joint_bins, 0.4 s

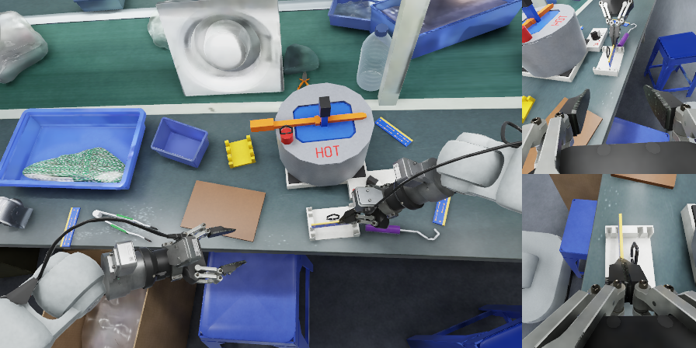R joints -125 -50 71 101 70 -2 -41, 416 -26 57, -8 63 -78, 99 14 1, 3. L joints 26 24 28 -131 -67 -5 35, 324 184 152, 38 -73 -56, -91 -41 -9, 62. Camera 141 34 850, 44 15 -89, 8 -99 -12

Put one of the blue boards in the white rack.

123 125 128 127 127 130 133 0 124 145 130 134 178 108 124 153
